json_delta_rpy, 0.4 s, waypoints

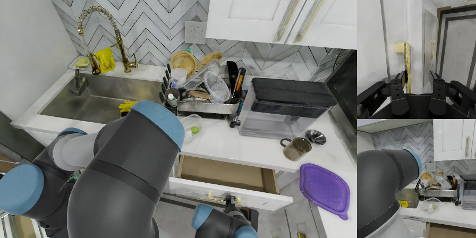R 502 -404 -150, 40 32 -86, -67 -54 -51, 44. Camera 227 -385 678, 42 47 -77, 75 -66 0

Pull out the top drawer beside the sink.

{"arm": {"position": {"x": -25.6, "y": -19.4, "z": 2.1}, "rotation": {"roll": -1.6, "pitch": 2.1, "yaw": 0.1}}}
